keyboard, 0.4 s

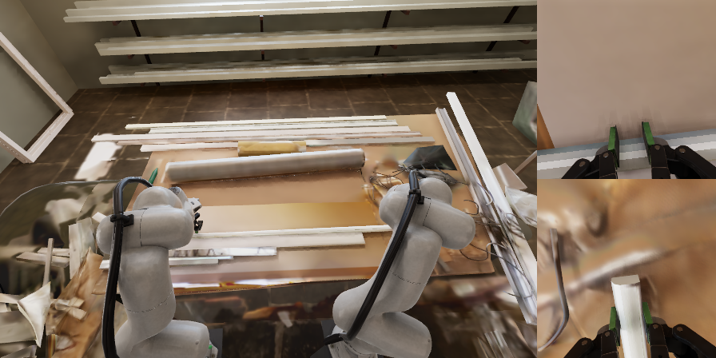R 663 1121 621, 0 100 0, 3 0 -100, 30. L -418 1129 609, 0 100 0, 100 0 3, 31. Camera 1145, -2 76 65, 100 2 0

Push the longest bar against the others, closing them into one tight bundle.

R> d60 f5 w2 x29
